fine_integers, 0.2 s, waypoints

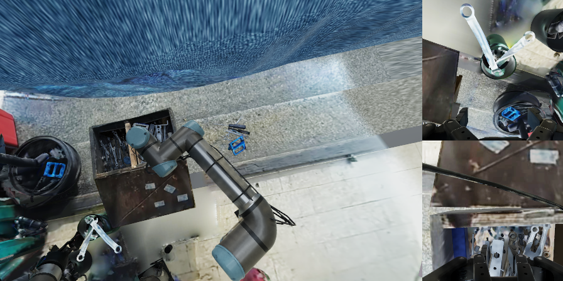R 531 -84 316, 6 -2 -100, 31 95 0, 34. L 373 370 421, 48 1 -87, 0 100 1, 87. Camera 220 -188 1347, 21 -12 -97, -53 -85 -1
53105,-8416,31610,4760,30448,-217,3442,37295,37007,42129,60,26356,164,8750

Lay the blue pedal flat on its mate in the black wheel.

50630,-14504,35806,2777,30379,-353,3493,37296,37009,42130,60,26356,165,8757
